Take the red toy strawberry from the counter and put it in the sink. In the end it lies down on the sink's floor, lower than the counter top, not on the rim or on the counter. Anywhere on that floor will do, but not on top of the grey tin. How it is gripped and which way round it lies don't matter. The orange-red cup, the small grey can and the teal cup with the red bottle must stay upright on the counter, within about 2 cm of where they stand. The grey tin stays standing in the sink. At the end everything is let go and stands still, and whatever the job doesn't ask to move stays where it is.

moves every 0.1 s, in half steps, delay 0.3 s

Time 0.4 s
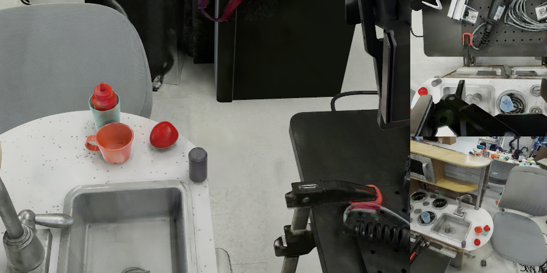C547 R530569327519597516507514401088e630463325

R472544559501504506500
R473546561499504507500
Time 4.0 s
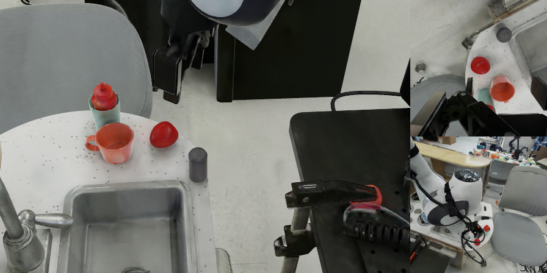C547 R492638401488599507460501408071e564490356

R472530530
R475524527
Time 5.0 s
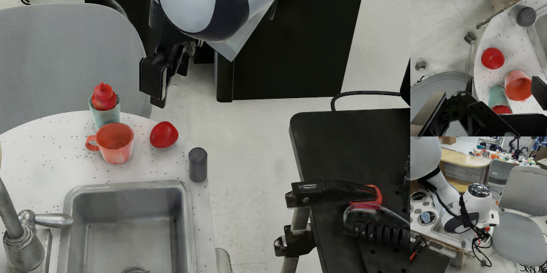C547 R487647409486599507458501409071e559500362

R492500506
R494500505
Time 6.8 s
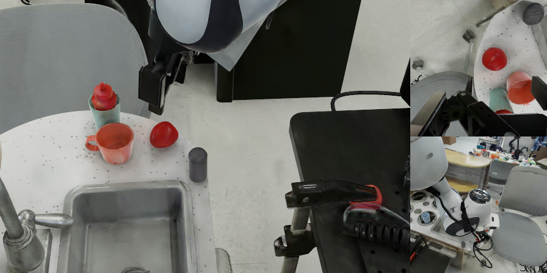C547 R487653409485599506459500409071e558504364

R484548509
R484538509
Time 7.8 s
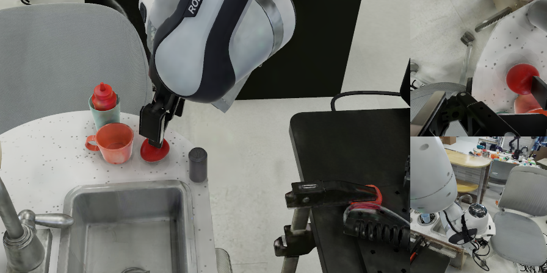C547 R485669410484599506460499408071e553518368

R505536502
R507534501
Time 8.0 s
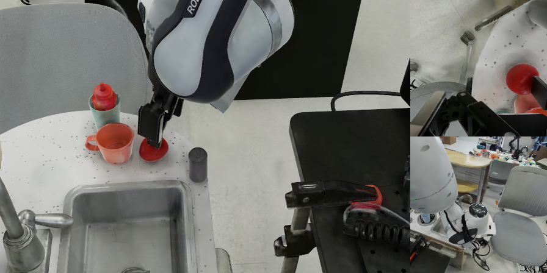C547 R484669410484599506460499408071e553518368

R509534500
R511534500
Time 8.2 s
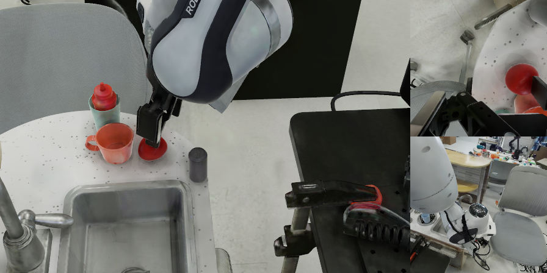C547 R484669410484598506460499408071e553518368

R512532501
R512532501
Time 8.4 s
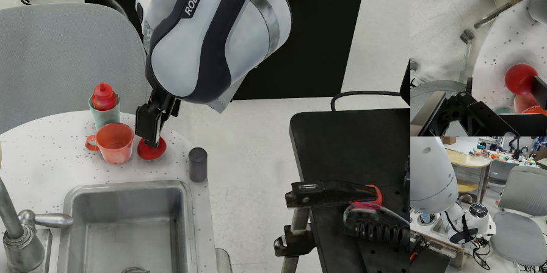C547 R483670410483598506460499408071e553519368

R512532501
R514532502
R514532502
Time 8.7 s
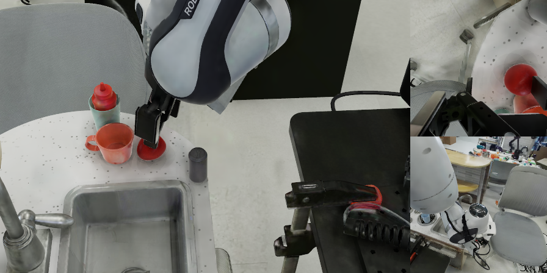C547 R483670410483598506460499408071e553519368

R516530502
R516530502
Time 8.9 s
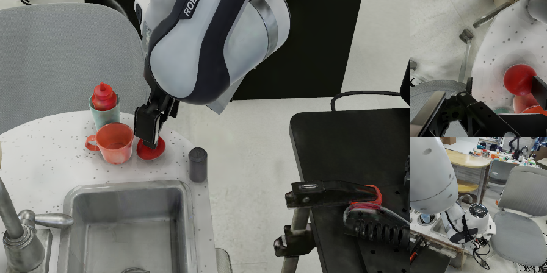C547 R483670410483598506460499408071e553519368

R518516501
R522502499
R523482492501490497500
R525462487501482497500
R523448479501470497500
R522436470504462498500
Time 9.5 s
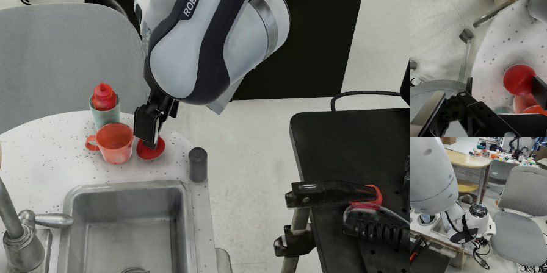C547 R483670410483598506461499408071e553519368

R517436466504462498500
R518444461502466499500
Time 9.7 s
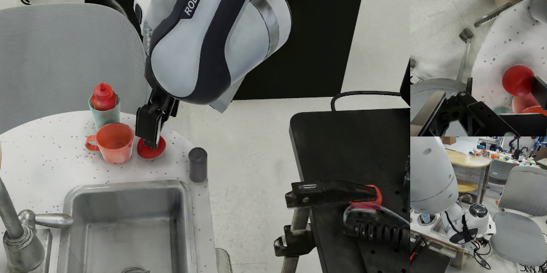C547 R483669410483598506464500407071e553518368

R518458468501478497500
R521470478501486497500
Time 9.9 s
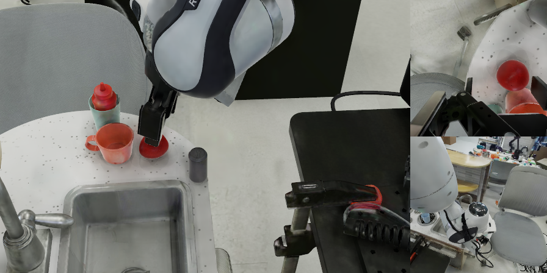C547 R483666409482598505473500404071e554516369

R522480486501492497500
R519484489501494497500
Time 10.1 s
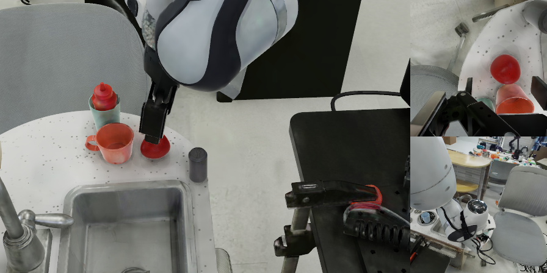C547 R483663406481598504480500402071e556513369

R518486492501496497500
R516484493
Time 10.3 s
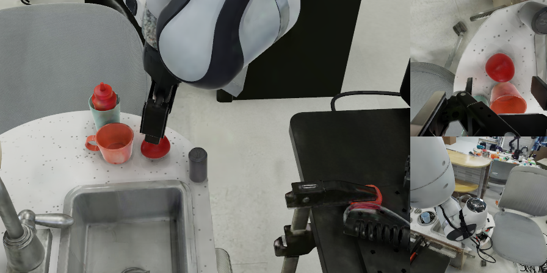C547 R483662405481598504482500402071e556512369

R515484493
R511486495
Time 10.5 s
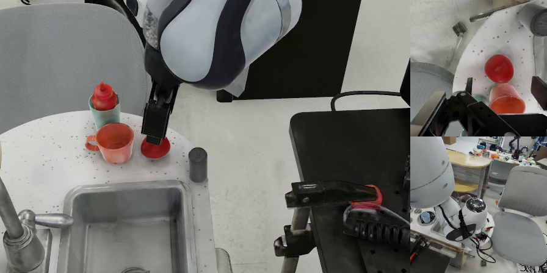C547 R483662405481598504483501401071e557511369

R507492497
R501498497
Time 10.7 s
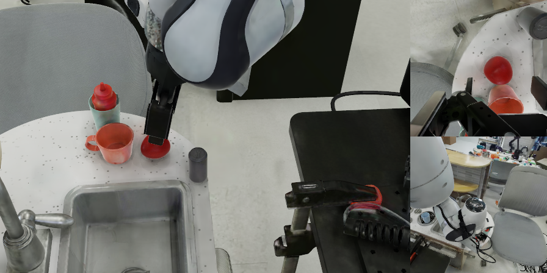C547 R484661405481598504485501401071e557510369

R499502498
R497504499
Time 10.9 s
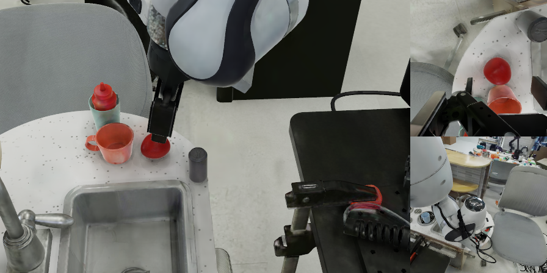C547 R485660404482598504486501401071e558509369

R496504502
R496504502
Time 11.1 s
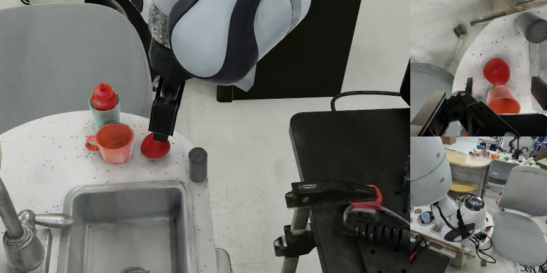C547 R485659404482598504485501401071e558508368

R496504502
R496504502
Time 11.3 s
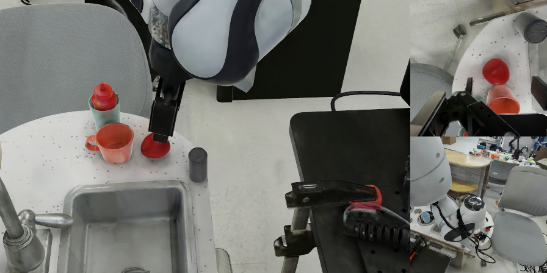C547 R486659404482598504484501401071e558508368

R496504502
R496504502
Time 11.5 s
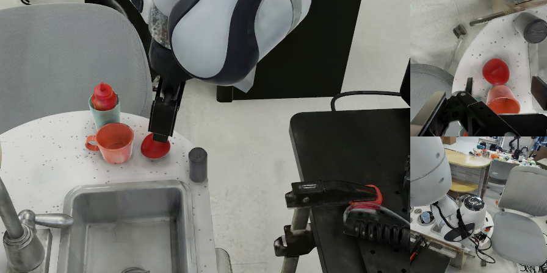C547 R485659404482598504484501401071e558508368

R496504502
R496504502
R496504502
R496504502
R496504502
R496504502
R498504501
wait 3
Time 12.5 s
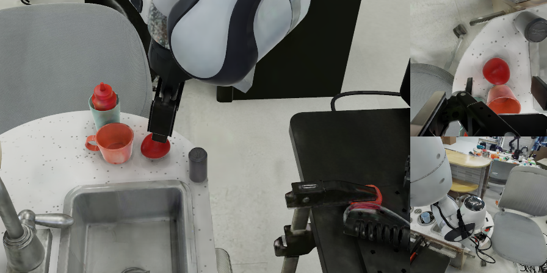C547 R485660404482598504484501401071e558509368

hold
hold
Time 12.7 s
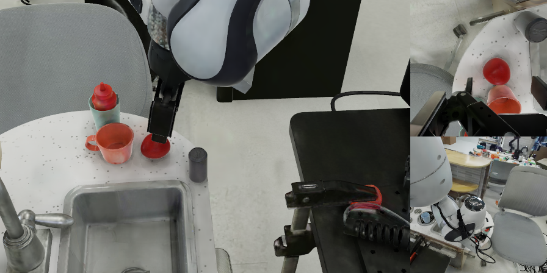C547 R485660404482598504484501401071e558509369

R494512501
R489524500
R486542502499502498500
R486550504497504499500
R489544505
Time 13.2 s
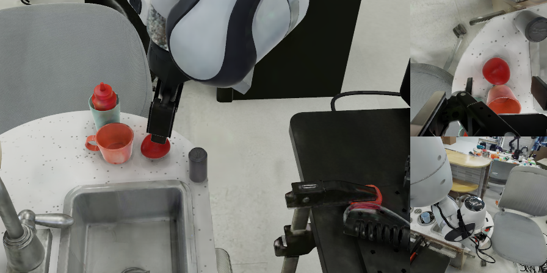C547 R485660404482598504484501401071e557510369

R492540506
R492534506
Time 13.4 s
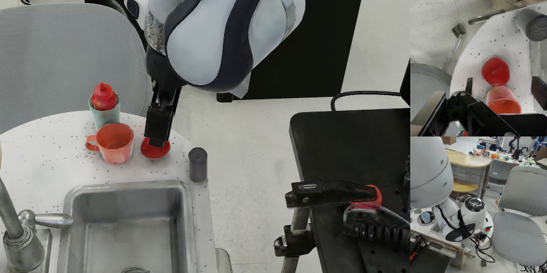C547 R484663404482598503484501401071e556512369

R492528506
R494520505
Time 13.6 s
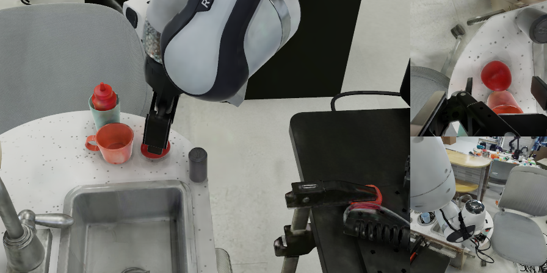C547 R483667404482598503483500401071e555515370

R494518505
R495516504
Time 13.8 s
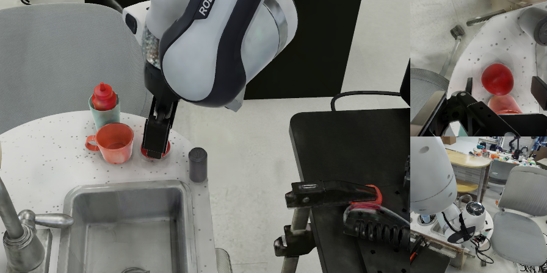C547 R483669404482598503483500401071e555517370

R495518502
R495518502
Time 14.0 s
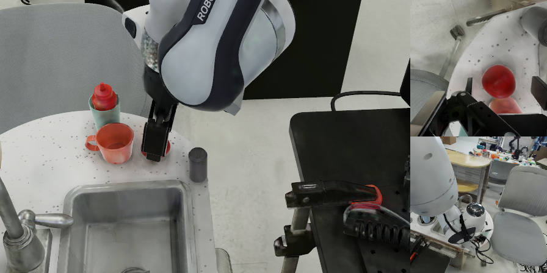C547 R483670404482598503483500401071e554518370

R495518502
R495512504
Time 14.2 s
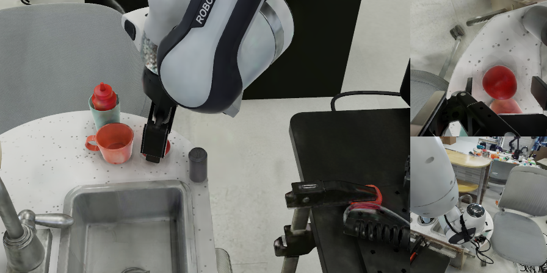C547 R482671404482598503483500401071e554520370

R497508503
R497504503
